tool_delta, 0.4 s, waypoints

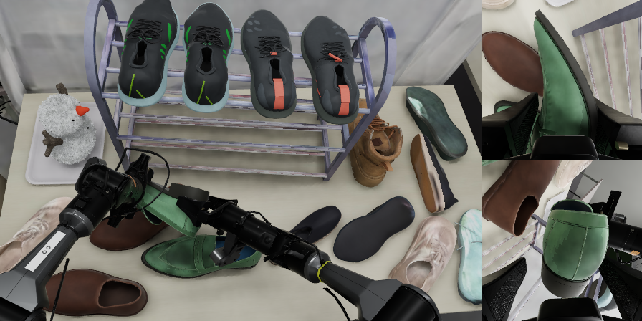R -23 835 302, -81 31 50, -52 -79 -33, 99. L -162 873 339, 5 95 32, 39 -32 87, 62. Camera 1046, 8 90 44, 100 -9 0

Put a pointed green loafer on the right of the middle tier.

R502506521498500499501 L500500500500500500459
